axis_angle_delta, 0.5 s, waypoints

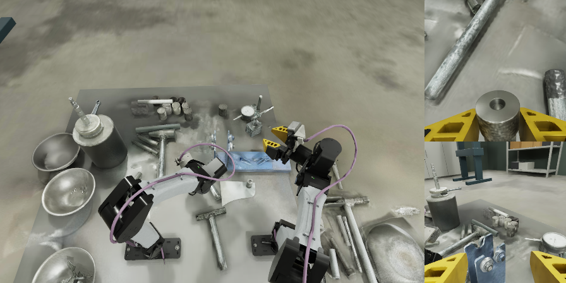R 272 -187 324, 66 75 -1, 75 -66 -1, 50. L 256 112 107, 59 39 -70, 52 -86 -5, 29. Camera -178 14 958, 57 -1 -82, -3 -100 -1

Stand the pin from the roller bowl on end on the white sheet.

right position: 0.0 0.0 0.0; rotation: -0.42 -0.91 0.06 0.2
left position: -3.8 -12.7 -0.4; rotation: 0.07 -0.74 -0.67 40.1; gripper: 1.6
